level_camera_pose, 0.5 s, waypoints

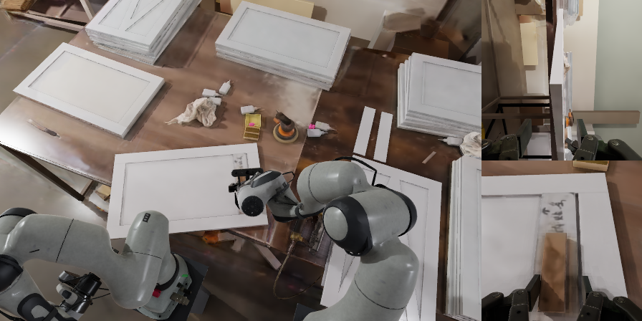R 17 1171 512, -4 81 58, 100 0 8, 52. L -506 1196 236, 45 0 89, 0 -100 0, 56. Camera 1203, 0 88 47, 100 0 0
R504793378496581558600500508052 L374799309545500589500400500056

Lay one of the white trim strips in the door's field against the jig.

R504793377495582557600500508088 L374799309545500590500400500055
